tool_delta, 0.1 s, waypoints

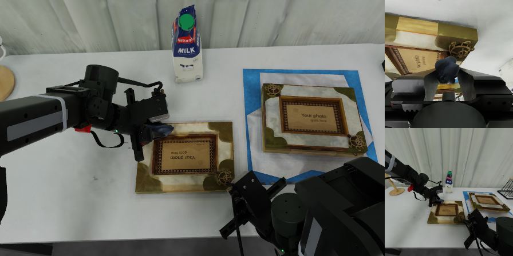R 73 669 181, -54 49 69, -78 1 -62, 0. L -90 648 313, 62 77 16, -20 -4 98, 27. Camera 702, -2 90 44, 100 2 0

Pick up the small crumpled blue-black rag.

R508500503500499500500 L519498497501500501473
